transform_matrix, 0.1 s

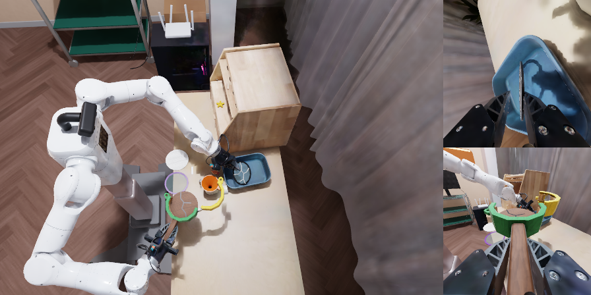R 300 -320 219, 45 84 -32, 88 -47 -1, 24. L 613 -17 82, 66 -36 -66, -58 32 -75, 19. Camera 472 -586 1431, 5 46 -89, 100 -9 1
right matrix: 0.160 0.881 0.446 0.300 0.279 -0.474 0.835 -0.320 0.947 -0.009 -0.322 0.219; gripper: 0.024
left matrix: -0.480 -0.582 0.657 0.613 -0.877 0.320 -0.358 -0.017 -0.002 -0.748 -0.664 0.082; gripper: 0.019

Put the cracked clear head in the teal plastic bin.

right matrix: 0.161 0.881 0.445 0.300 0.280 -0.473 0.835 -0.320 0.946 -0.009 -0.323 0.219; gripper: 0.000
left matrix: -0.479 -0.584 0.656 0.613 -0.878 0.319 -0.356 -0.018 -0.001 -0.747 -0.665 0.082; gripper: 0.022
